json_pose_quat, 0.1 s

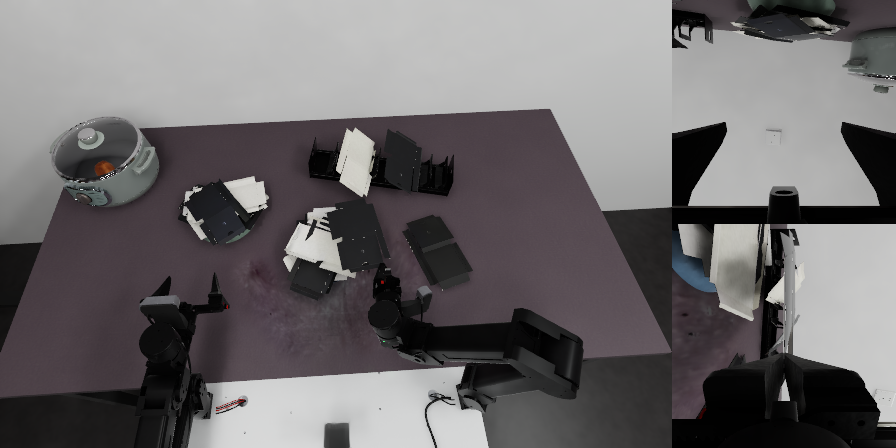R 278 -124 140, 98 1 -22, 22 4 98, 0. L 243 319 183, 99 0 -14, -1 100 -9, 106. Camera -97 -3 986, 51 -1 -86, -3 -100 -1
{"right": {"position": [0.278, -0.124, 0.140], "rotation": [0.449, 0.539, 0.563, 0.437], "gripper": 0.000}, "left": {"position": [0.243, 0.319, 0.183], "rotation": [0.653, -0.032, 0.756, -0.030], "gripper": 0.106}}

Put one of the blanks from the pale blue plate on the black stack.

{"right": {"position": [0.285, -0.157, 0.149], "rotation": [0.435, 0.535, 0.588, 0.423]}}
